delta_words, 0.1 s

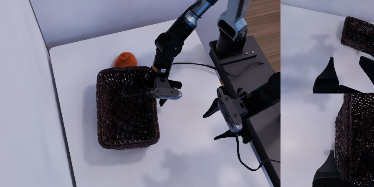R 40 1018 557, -19 92 -35, -97 -23 -8, 60. L 200 876 402, -64 76 -13, -38 -16 91, 61. Camera 1112, 0 87 50, 100 0 0

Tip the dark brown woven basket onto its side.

R right 1 down 16 near 1 tipaway 1 tipright 1 close 1 L right 0 close 1
